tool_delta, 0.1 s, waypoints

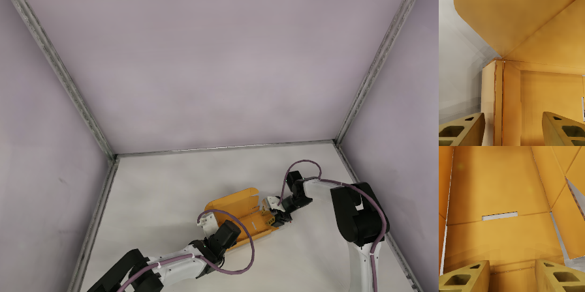R 160 870 407, -75 63 -18, -23 0 97, 32. L -13 838 335, 13 75 65, 85 -43 32, 41. Camera 884, -2 73 68, 100 3 0

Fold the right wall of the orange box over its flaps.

R489495504503494500499 L500500500500500501499
